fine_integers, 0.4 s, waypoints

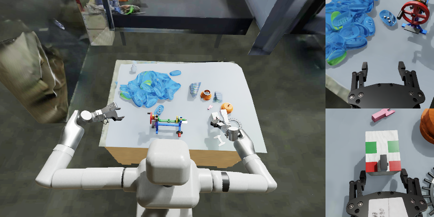R 490 -391 35, 69 15 -70, 21 -98 0, 64. L 437 316 235, 51 -60 -61, -84 -49 -23, 59. Camera -122 19 1243, 51 1 -86, 3 -100 1
48996,-39086,3499,-28111,-2985,-11710,6425,43717,31554,23514,21911,-14360,12329,5892

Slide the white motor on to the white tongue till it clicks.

49987,-38751,2418,-28076,-2968,-11691,6396,43710,31566,23492,21909,-14364,12322,5820
